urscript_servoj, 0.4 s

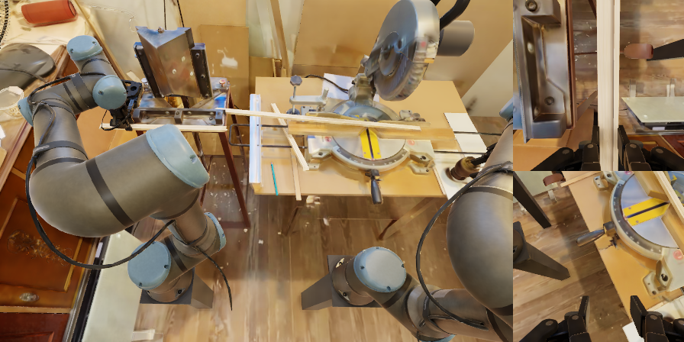R joints -133 -84 -102 -93 111 -112, 268 -609 285, 16 38 -91, 92 -39 0, 48. L joints -55 -89 -108 -71 90 125, 462 468 209, 0 0 -100, -100 1 0, 22. Camera -144 33 978, 49 -1 -87, 1 -100 2
servoj([-2.3292, -1.4615, -1.7814, -1.6305, 1.9355, -1.9611]) # right
rq_move(114) # right
servoj([-0.9573, -1.5560, -1.8895, -1.2418, 1.5783, 2.1884]) # left
rq_move(192) # left

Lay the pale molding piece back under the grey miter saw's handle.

rq_move(115) # right
servoj([-1.1251, -1.3392, -2.1132, -1.2337, 1.5833, 2.0209]) # left
rq_move(254) # left
